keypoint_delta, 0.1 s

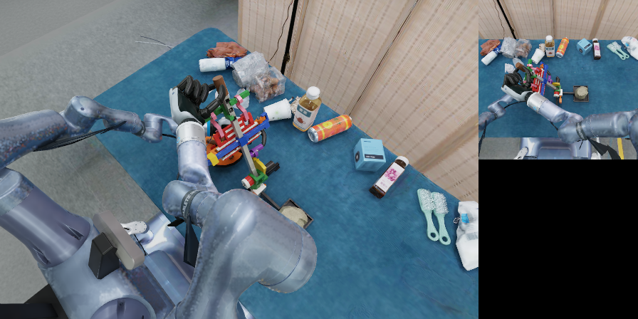R -46 493 451, 77 0 63, -56 48 68, 24, tips -7 96 115, -21 119 142, -24 79 88, -41 80 80, -57 82 66. L 46 708 407, 53 -9 -84, 84 -1 53, 47, tips 2 93 127, 19 131 151, 19 78 80, 37 82 73, 54 83 64. Camera 850, 0 89 46, 100 0 0

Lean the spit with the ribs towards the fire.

R500500500487511516513489484t500500500i500500500r500500500 L495500502522500515477500487t501496505i500510501
